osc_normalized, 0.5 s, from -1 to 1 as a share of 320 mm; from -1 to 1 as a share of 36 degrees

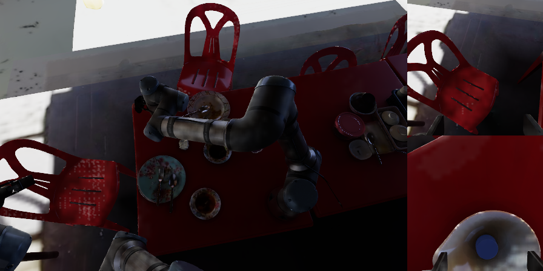R 599 -27 56, -1 0 -100, 77 -64 0, 87. L 376 447 427, 51 2 -86, 1 -100 -3, 88. Camera 12 17 1084, 38 -18 -91, -43 -90 0

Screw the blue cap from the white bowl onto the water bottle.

[-0.013, -0.024, -0.061, 0.008, -0.002, 0.006, 0.06, 0.000, 0.000, 0.000, 0.000, 0.000, 0.000, -1.00]
